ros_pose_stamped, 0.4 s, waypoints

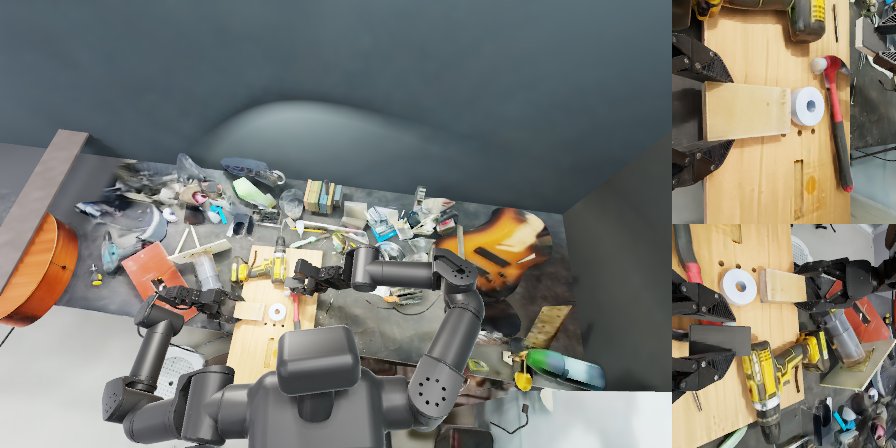R 377 96 127, 12 67 -73, 98 -20 -2, 37. L 301 304 41, -8 -66 -74, -99 12 0, 62. Camera 32 -40 1308, 44 -1 -90, -3 -100 0
right_pose: {position: {x: 0.3768, y: 0.0957, z: 0.1267}, orientation: {x: -0.725, y: -0.584, z: -0.277, w: 0.238}}
right_gripper: {position: 0.0368}
left_pose: {position: {x: 0.3008, y: 0.3041, z: 0.0407}, orientation: {x: 0.620, y: -0.699, z: 0.235, w: 0.269}}
left_gripper: {position: 0.0618}

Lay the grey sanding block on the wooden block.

right_pose: {position: {x: 0.3092, y: 0.2322, z: 0.1163}, orientation: {x: -0.702, y: -0.616, z: -0.268, w: 0.237}}
right_gripper: {position: 0.0200}
left_pose: {position: {x: 0.3007, y: 0.3040, z: 0.0409}, orientation: {x: 0.620, y: -0.698, z: 0.235, w: 0.269}}
left_gripper: {position: 0.0401}
